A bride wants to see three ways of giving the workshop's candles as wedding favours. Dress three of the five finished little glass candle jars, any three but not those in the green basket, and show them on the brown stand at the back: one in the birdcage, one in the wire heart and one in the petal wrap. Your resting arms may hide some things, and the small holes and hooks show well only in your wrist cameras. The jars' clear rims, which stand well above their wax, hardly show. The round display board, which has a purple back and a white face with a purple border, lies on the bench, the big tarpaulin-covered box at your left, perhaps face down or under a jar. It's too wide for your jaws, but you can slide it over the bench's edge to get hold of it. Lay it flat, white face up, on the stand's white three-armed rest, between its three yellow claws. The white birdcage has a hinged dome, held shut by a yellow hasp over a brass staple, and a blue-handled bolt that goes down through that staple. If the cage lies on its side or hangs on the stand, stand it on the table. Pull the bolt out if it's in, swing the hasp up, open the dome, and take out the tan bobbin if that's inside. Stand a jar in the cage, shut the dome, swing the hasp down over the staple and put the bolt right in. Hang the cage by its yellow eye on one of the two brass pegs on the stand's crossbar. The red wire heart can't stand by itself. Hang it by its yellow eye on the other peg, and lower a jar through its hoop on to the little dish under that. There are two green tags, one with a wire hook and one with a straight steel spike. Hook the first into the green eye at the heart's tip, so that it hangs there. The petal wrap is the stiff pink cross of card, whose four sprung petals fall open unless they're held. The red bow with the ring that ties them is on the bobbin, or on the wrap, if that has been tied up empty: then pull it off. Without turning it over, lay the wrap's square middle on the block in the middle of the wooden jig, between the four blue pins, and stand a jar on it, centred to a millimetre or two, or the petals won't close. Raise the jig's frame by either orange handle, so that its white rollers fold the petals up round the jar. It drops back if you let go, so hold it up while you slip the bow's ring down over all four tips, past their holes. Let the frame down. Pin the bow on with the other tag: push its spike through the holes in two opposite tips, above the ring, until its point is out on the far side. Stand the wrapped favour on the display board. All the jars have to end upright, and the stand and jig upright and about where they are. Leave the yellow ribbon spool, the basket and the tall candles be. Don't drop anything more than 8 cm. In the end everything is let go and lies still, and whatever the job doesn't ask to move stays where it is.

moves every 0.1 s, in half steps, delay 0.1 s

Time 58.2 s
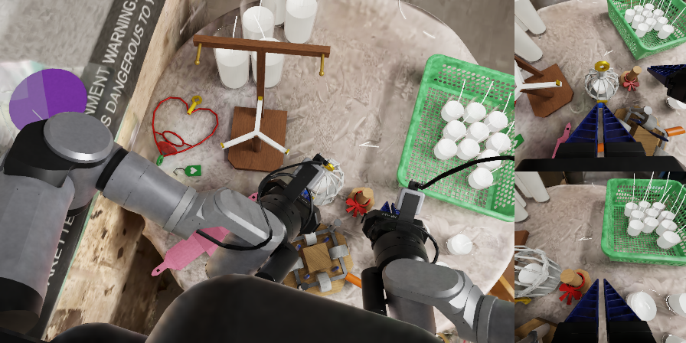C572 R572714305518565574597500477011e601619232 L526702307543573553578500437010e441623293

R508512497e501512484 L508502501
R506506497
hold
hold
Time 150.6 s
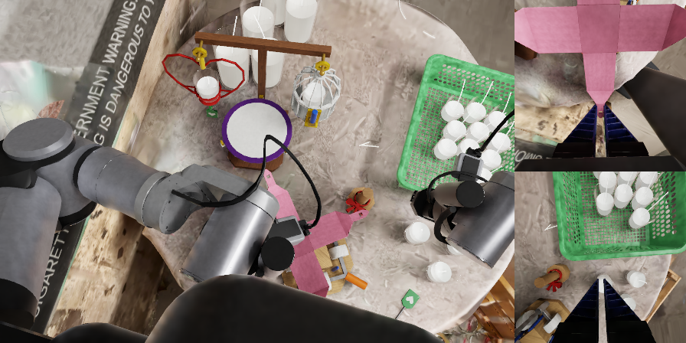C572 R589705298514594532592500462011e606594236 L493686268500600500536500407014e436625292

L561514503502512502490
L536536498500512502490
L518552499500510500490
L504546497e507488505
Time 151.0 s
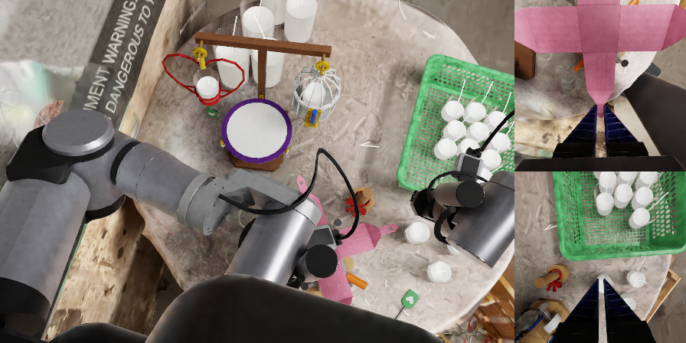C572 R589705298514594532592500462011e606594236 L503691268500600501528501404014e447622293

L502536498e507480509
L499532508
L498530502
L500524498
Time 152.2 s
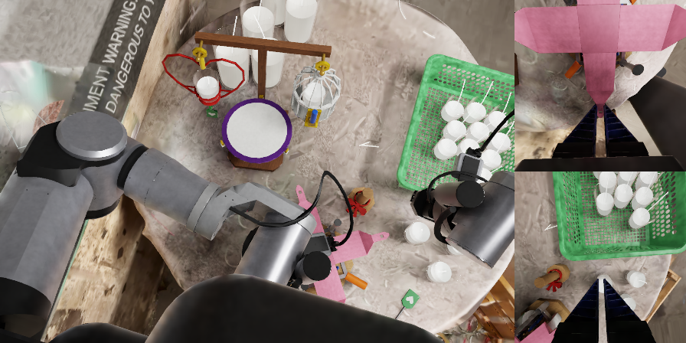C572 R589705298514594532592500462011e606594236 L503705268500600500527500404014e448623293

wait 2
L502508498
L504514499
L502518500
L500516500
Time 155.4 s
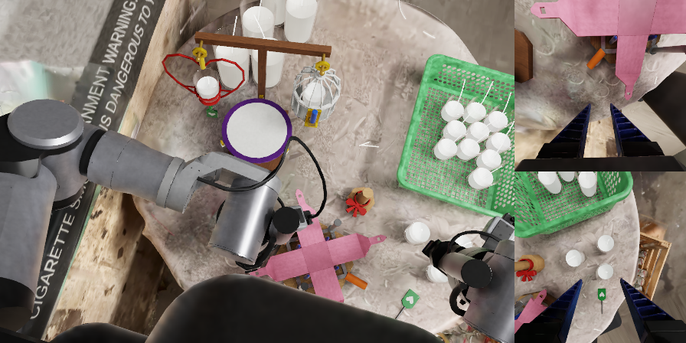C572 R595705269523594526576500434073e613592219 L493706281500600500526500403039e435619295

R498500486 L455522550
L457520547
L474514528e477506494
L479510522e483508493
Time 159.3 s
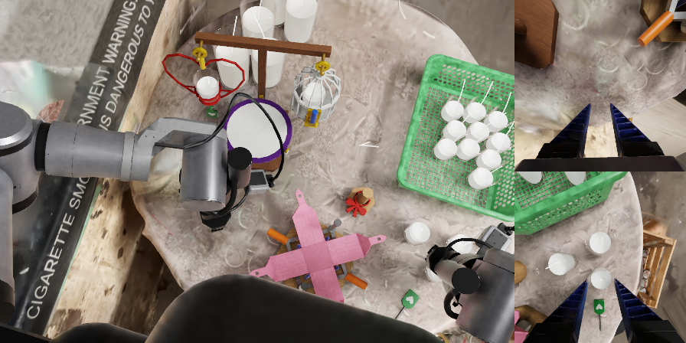C572 R598716270524594526574500433050e612599221 L477714299499600500527500404039e421617293

R499502496
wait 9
R500462498
R498422498
R474402514502506500490
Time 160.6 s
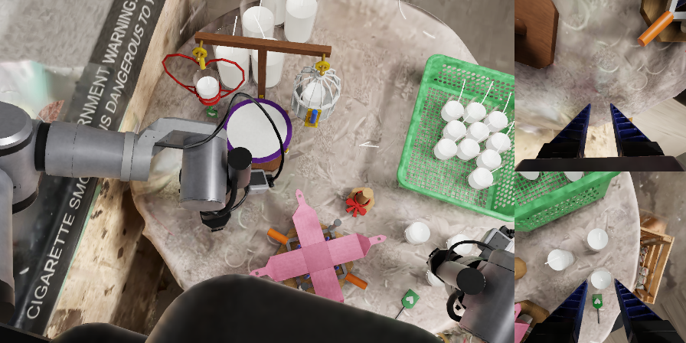C572 R598712267523594524573499432050e612596220 L477714299499600500527500404039e421617293

R442406519504514499490
R428414521504514499490
R428420519504512499490
R428440519504510499490
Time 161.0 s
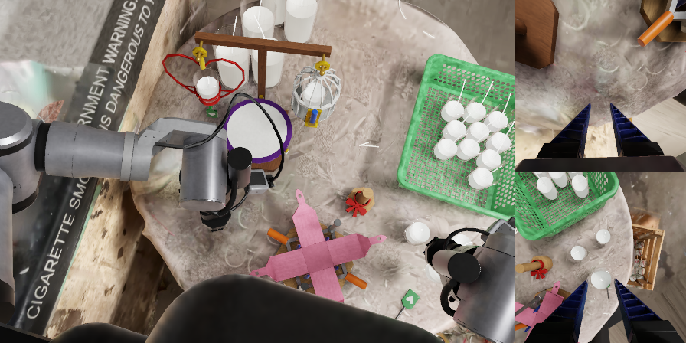C572 R588695268526594521566499425050e612590222 L477714299499600500527500404039e421617293

R430456519504510499490e484520543
R442468517502508500490e484524539
R440480516502510502490
R433486515502510500490
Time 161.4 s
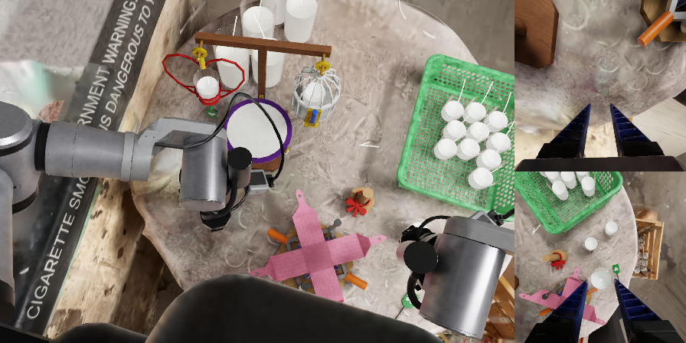C572 R574688270528594519559499419050e609593230 L477714299499600500527500404039e421617293

R426486516504508499490
R452488514504506499490
R454496513502506500490
R442500515502510500490
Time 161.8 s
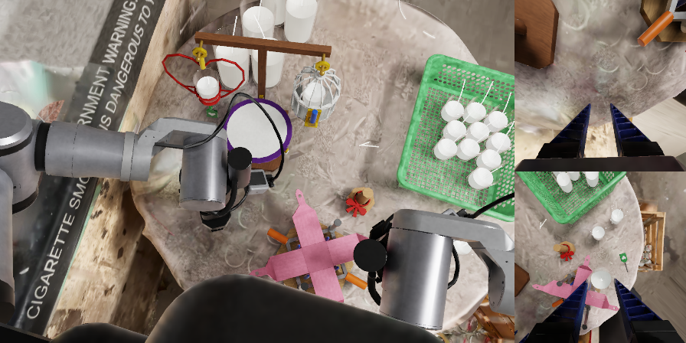C572 R562686271529594517554499416050e602598241 L477714299499600500527500404039e421617293

R428502517502510500490
R454498515504508499490
R454506515504508499490
R444514515502512500490
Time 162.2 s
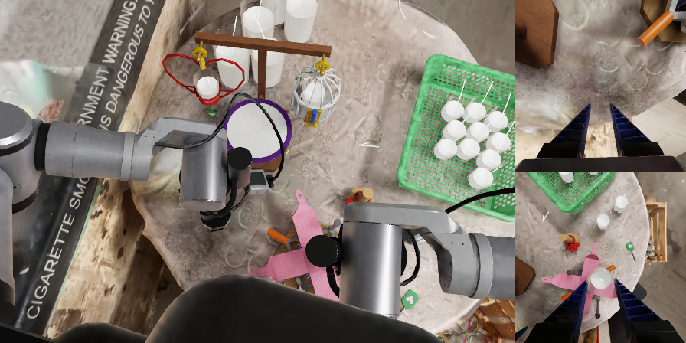C572 R550688273530594515548499412050e593603251 L477714299499600500527500404039e421617293

R443514513502508500490e444504543
R455518513502508498490e447498539
R458522515502508498490
R459522510502508500490
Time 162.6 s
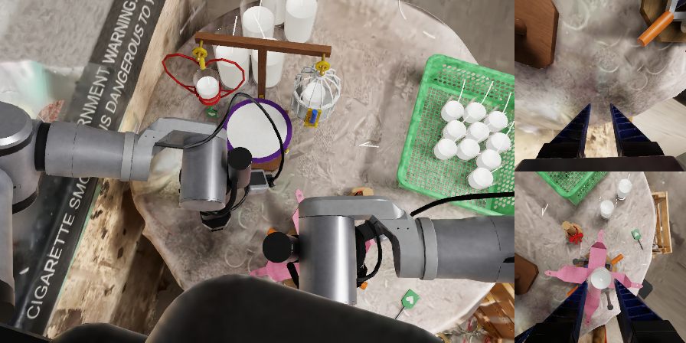C572 R539692274531594513542499409050e582606258 L477714299499600500527500404039e421617293

R469518509502508500490
R479512507e472492517
R491514507e482486513
R500514510
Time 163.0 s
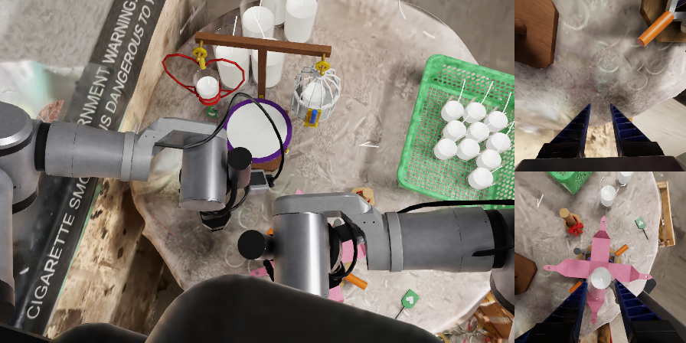C572 R533696274531594512538499408050e575608262 L477714299499600500527500404039e421617293

R501514508
R501506506
R501506504
R499508504e495492505
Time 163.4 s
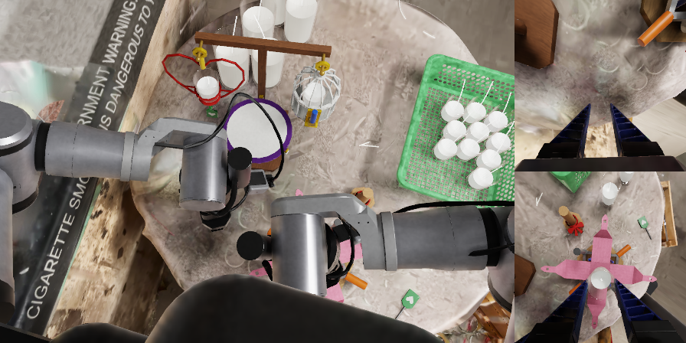C572 R533699275532594512538499408050e574608262 L477714299499600500527500404039e421617293

R499512504e493492505
R501510508
R501504508
R499500506
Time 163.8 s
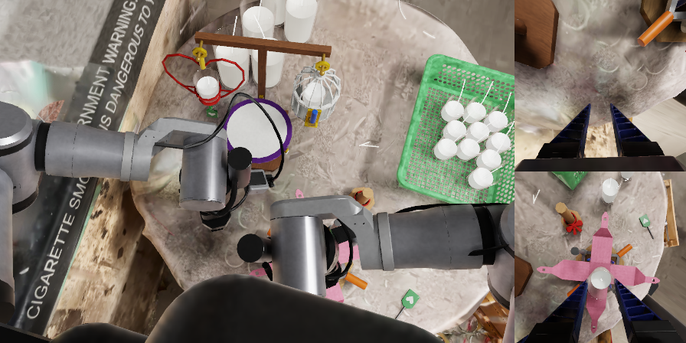C572 R533701275532594512538499408050e573608263 L477714299499600500527500404039e421617293

R499498506
R501498506
R501498506
R501498506
R501498504
hold
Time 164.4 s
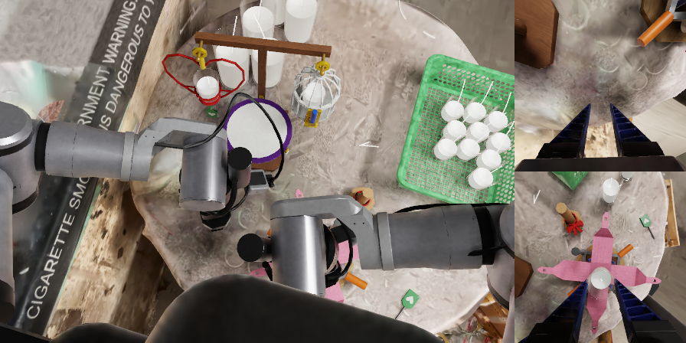C572 R533702275532594512538499408050e573608263 L477714299499600500527500404039e421617293

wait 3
R500500500
R500504500
R500506502
R502506500
R500504498500500500521
R500504498500500500521
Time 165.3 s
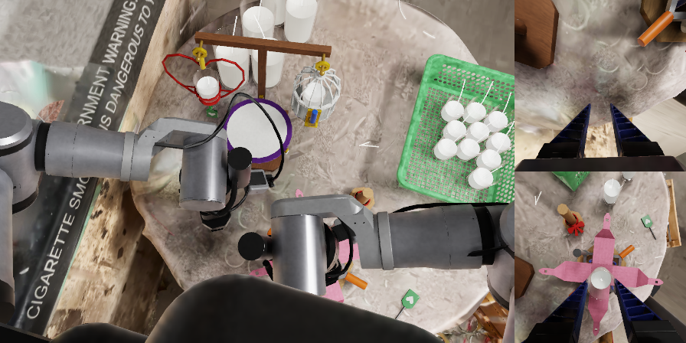C572 R533702276532594513538500408052e573608263 L477714299499600500527500404039e421617293

R499504496500500500514
R499502496
hold
hold
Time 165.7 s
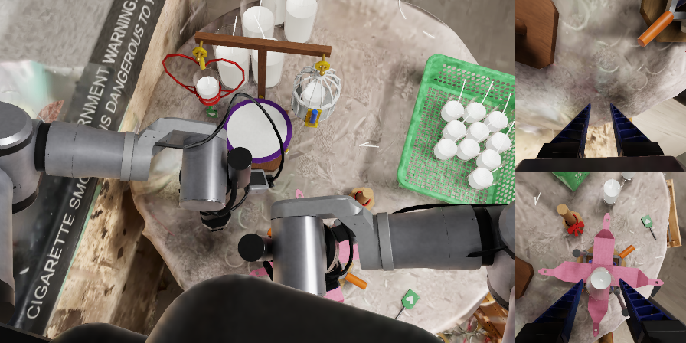C572 R533702276532594513538500408068e573608263 L477714299499600500527500404039e422617293

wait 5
R495472497 L502496500498490500500
R489442496 L504494499494480501500
R486426502 L506492499494476501500
R510462527500490502500 L508492499494476501500
R534500549501480504500 L508492497492476501500
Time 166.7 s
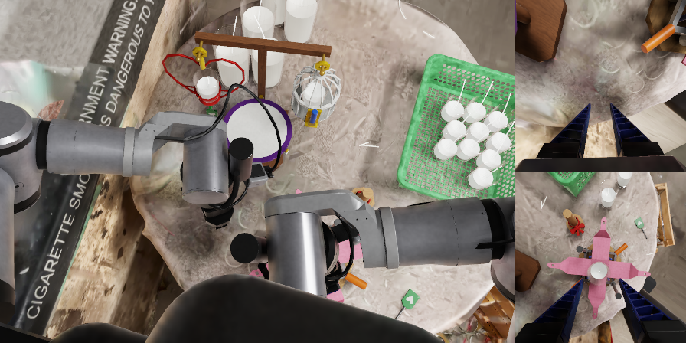C572 R532693275531594513540499408068e574603263 L478713299499600497540497408039e422617293

R549516557500480502500 L506492499494476501500
R549518551498480502488 L506492499494476501500
R549520555498480502487 L506494497492474501500
R549520553498480502492 L506494499492476501500
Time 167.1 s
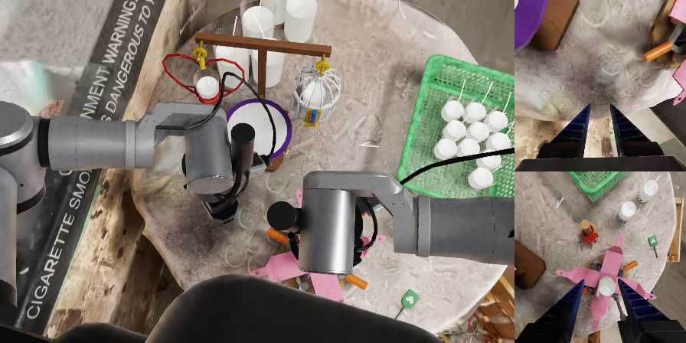C572 R540695286526595517555500416061e581601260 L479711298499600491556493417039e423618293

R547518553498480502500 L506492497494476501500
R549518555498480502500 L506492497494476501500
R549518553498482502500 L506494497492476501500
R551518553498482502500e518514485 L506494499492476501500e497512494
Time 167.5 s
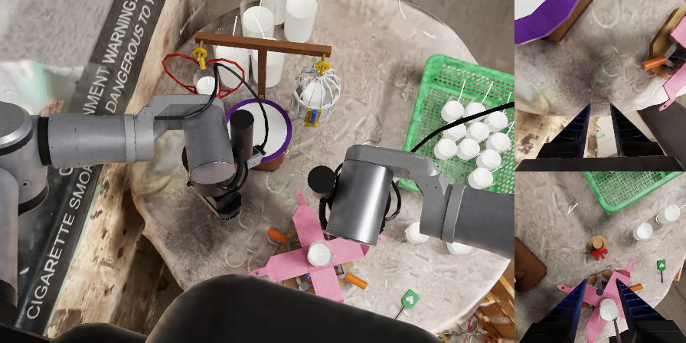C572 R549699296521596519568500427057e586600257 L480709298501599486570490429039e423618293

R551520555498480502500e514516486 L506492497494474501500e497512492
R549518553498482502500 L506492497494474499500
R529508532500492502500 L506492497492476499500
R512502512 L504492499492476501500
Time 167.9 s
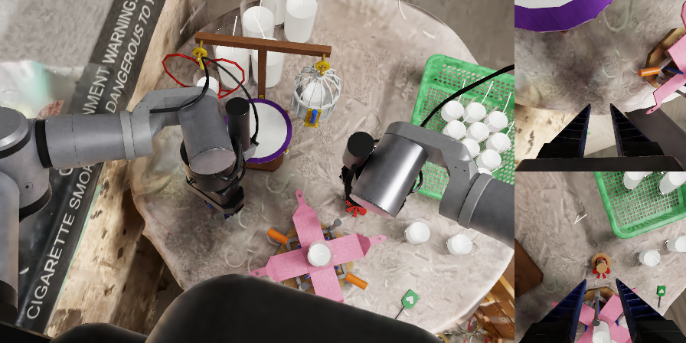C572 R557703306516597520578500438057e588602255 L481708297504598481581486443039e422619292

L504492499494476501500
L506494499494476501500
L506494499494476501500
L506494499494478501500
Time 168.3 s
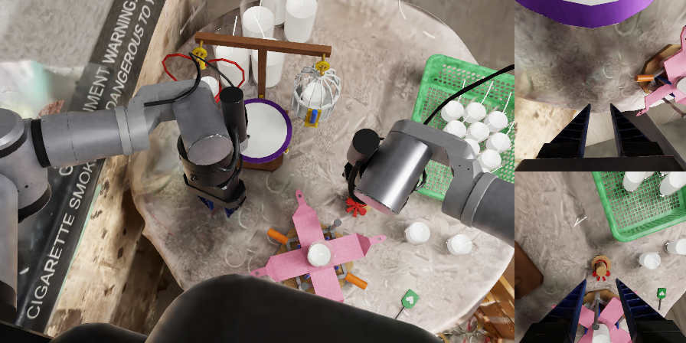C572 R558703307516597520578500438057e589602255 L482706297507597478590485459039e422620292

L506494497492478501500
L504494499492476501500
L504494499494478501500
L506494499496480501500
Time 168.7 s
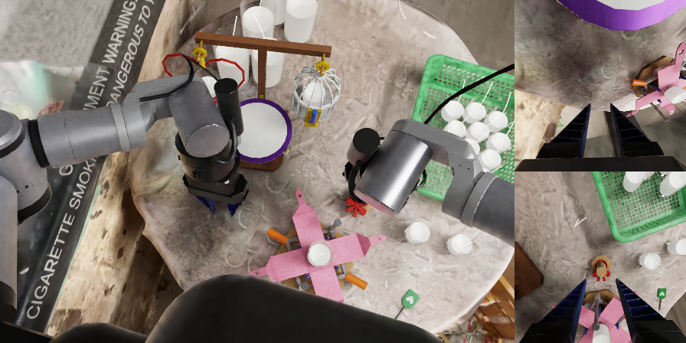C572 R558703307516597520578500437057e589602255 L483705297510596474596484475039e421620292

L508496499494480501500
L508496497494480501500
L510494496492472501500
L514492496490466500500
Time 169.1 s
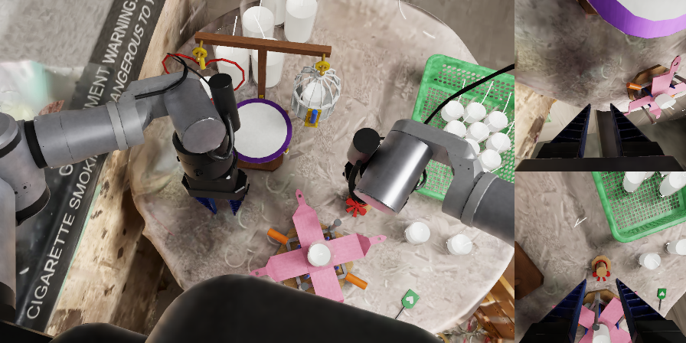C572 R558703307516597520578500437057e589602255 L485704296513595472598484492039e420621291

L516492498490466500500e492516489
L515494496492468501500e492518489
L519496493492470501500
L519496493492472499500
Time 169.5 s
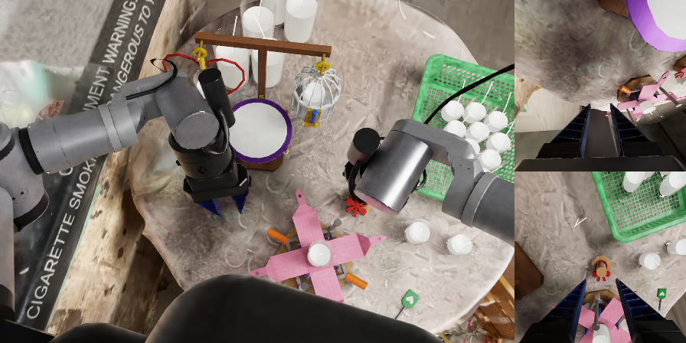C572 R558703307516597520578500437057e589602255 L488703296520593470597485517039e418623289

L521496493492474499500
L519498493492476501500
L519500493494478501500
L521500493494480499500
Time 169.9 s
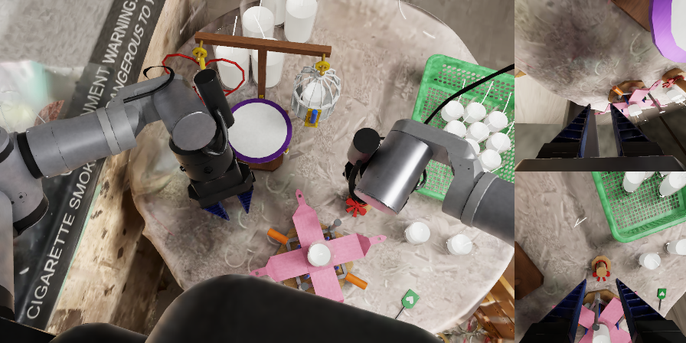C572 R558703307516597520578500437057e589602255 L491702295525592469592487536039e418624288

L519500493494480499500
L521500493494480501500
L525506490492474501500
L531510489490466500500
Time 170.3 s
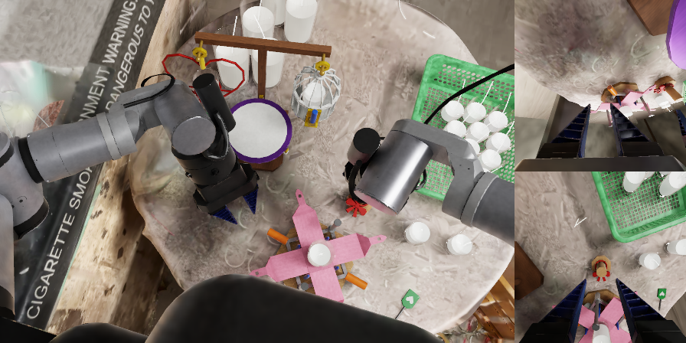C572 R558703307516597520578500437057e589602255 L495703294530590469585490552039e417626287

L526514488490466500500
L527516490490468500500
L525520490490470500500
L521522493492474501500e503528479
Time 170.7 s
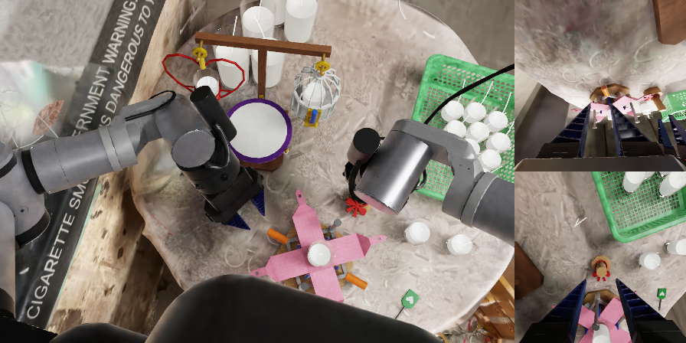C572 R558703307516597520578500437057e589602255 L500706292537588471570494571039e416629284

L513518494494480501500e501524482
L513512494496484499500
L510512496496486501500
L511510494496488501500
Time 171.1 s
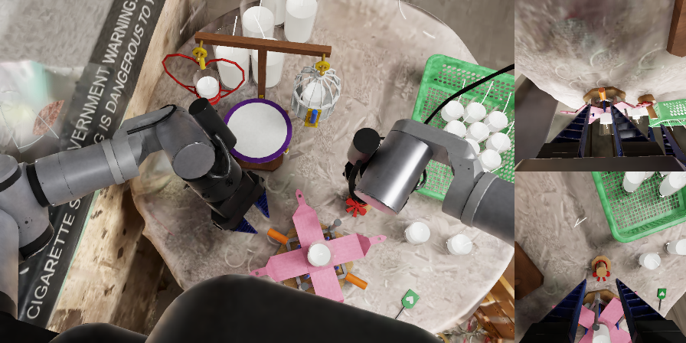C572 R558703307516597520578500437057e589602255 L503710291541587473558498581039e416633281

L510510496496488501500
L509512494496490501500
L509512494496490501500
L506508497498494500500
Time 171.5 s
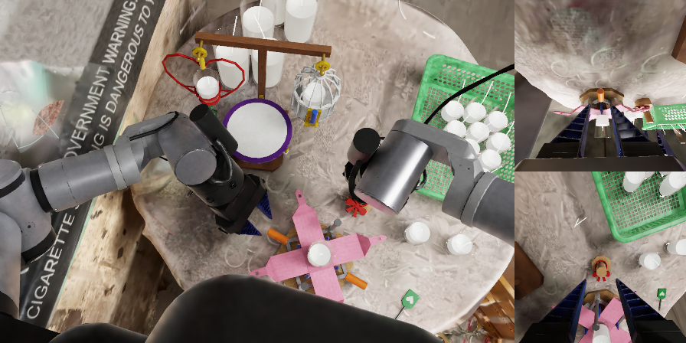C572 R558703307516597520578500437057e589602255 L505712291542587474551500586039e417635280

L502502498
hold
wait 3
R502524502 L511520492
R505548503 L520540489
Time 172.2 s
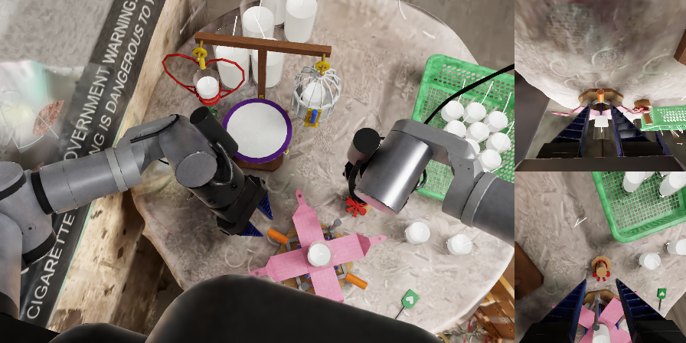C572 R558704307516597521578501437057e588603255 L505713291543587475550500587039e417636280

R504558499 L522546484
R504550501 L517538489
R504540501498498498500 L513530490
R504522499 L507516495
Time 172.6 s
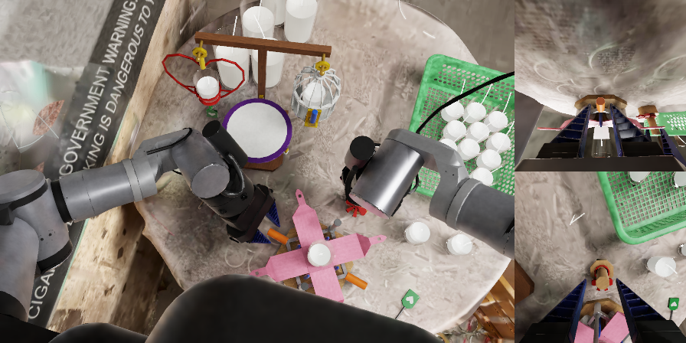C572 R559713308516597520578501438057e586608255 L509721288543587475550500587039e422639278

R502518500 L502506498500500500468
R500520500 L500502502502500500468
R500520498 L500500500500500500480
R502516500 L500500498500500500492
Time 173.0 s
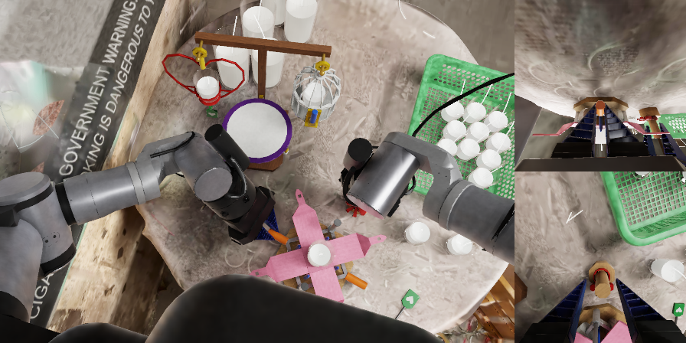C572 R559717309516597520578500438057e584611256 L510722288543587475550500587016e423640278

R502516500 L500500500500500500492
R502516500 L500500500500500500492
R500516498
R500512498e497516494
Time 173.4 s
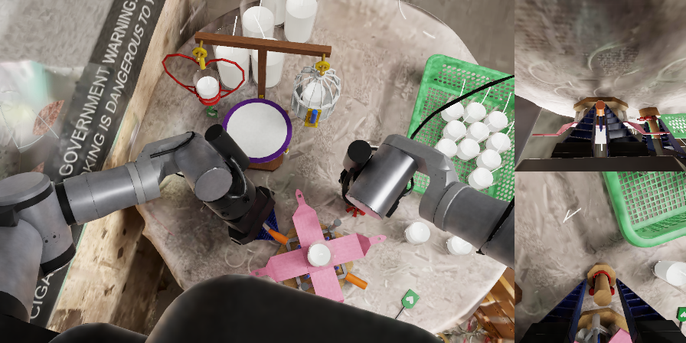C572 R560720309516597520578500438057e583613256 L510722288543587475550500587016e423640278

R500506498500500500467e501512494
R498502498500500500467
R498500500500500500479
R498500498500500500490
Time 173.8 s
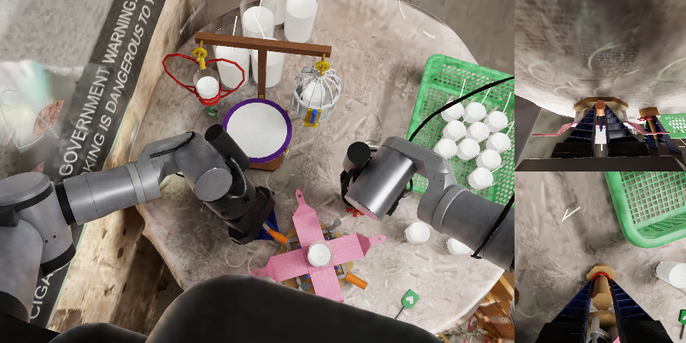C572 R560721309516597520579500438034e583614255 L510722288543587475550500587016e423640278

R498500498500500500490
R500500498500500500490
R500500500
hold
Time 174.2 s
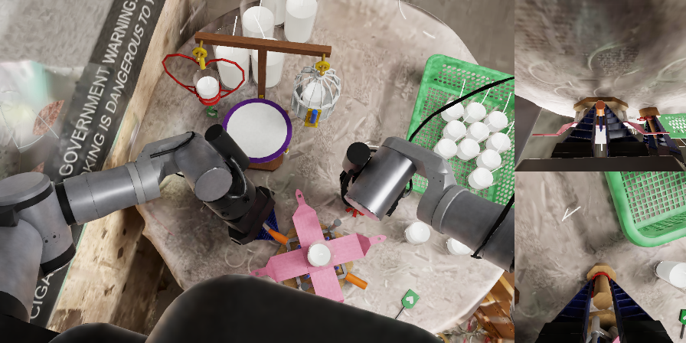C572 R559721309516597520579500438034e583614255 L510722288543587475550500587016e423640278

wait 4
R500478500 L500492500
R500456500 L500484500
R499444504 L500480500
R496444503 L500480500
R496444503 L500482500
